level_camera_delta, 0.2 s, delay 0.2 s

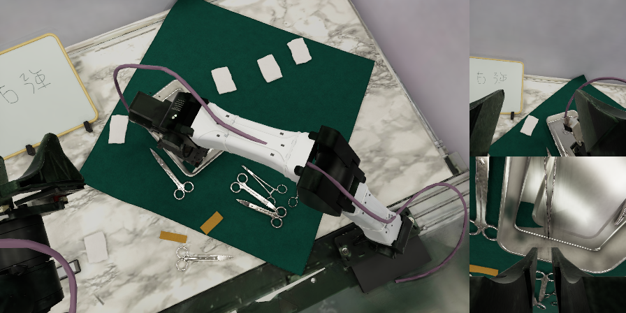R -87 725 167, -14 99 4, 49 4 87, 19. L -287 402 95, -33 -12 94, 93 -24 30, 88. Camera 774, 0 97 22, 100 0 0

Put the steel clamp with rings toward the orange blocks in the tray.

R547457462512495513501
